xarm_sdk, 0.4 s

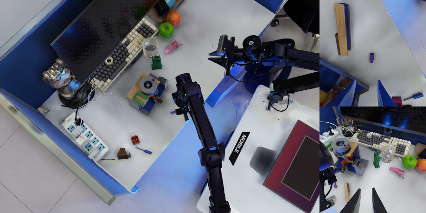R 341 -204 284, 84 27 -47, 30 -95 -1, 15. L 375 -5 87, 17 9 -98, -68 73 -5, 31. Camera 269 337 1332, 14 -23 -96, -86 -50 0
right.set_servo_cartesian([340.8, -204.3, 284.1, -178.6, -62.1, 16.1])
right.set_gripper_position(148)
left.set_servo_cartesian([375.2, -5.1, 87.4, -176.9, 10.4, -136.5])
left.set_gripper_position(296)

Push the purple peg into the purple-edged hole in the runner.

right.set_servo_cartesian([340.6, -204.3, 284.1, -178.6, -62.1, 16.1])
right.set_gripper_position(151)
left.set_servo_cartesian([373.2, -4.0, 67.3, -179.1, 13.8, -139.6])
left.set_gripper_position(290)
